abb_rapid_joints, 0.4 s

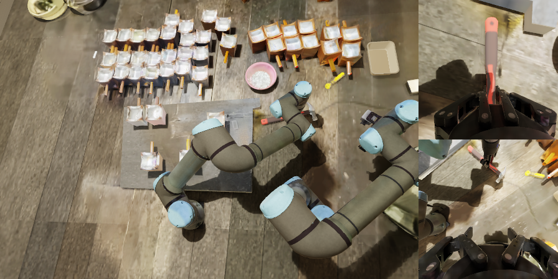R joints 40 -108 111 -93 -90 80, 329 -494 283, 0 0 -100, 77 -64 0, 88. L joints 35 -44 70 -116 -91 24, 543 -239 19, 0 0 -100, 98 21 0, 25. Camera 1 -2 1441, 27 15 -95, 4 -99 -14
T_ROB_R: MoveAbsJ [39.7,-108.4,111.3,-93.0,-90.3,80.2], vmax, fine, tool0;
T_ROB_R: g_MoveTo 87.6;
T_ROB_L: MoveAbsJ [35.1,-43.7,69.8,-116.4,-90.8,23.6], vmax, fine, tool0;
T_ROB_L: g_MoveTo 25.4;

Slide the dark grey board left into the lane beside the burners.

T_ROB_L: MoveAbsJ [35.1,-43.5,69.8,-116.6,-90.8,23.6], vmax, fine, tool0;
T_ROB_L: g_MoveTo 51.6;
